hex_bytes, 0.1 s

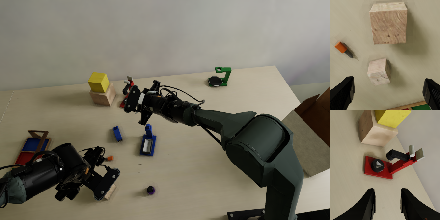R -94 568 439, -51 60 61, 33 -51 79, 33. L -243 595 166, -19 97 16, -53 4 -85, 79. Camera 723, 0 82 57, 100 0 0

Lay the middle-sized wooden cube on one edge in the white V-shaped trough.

7FA8027FE7FA7F9807A997FD7F87FF8107FB805344
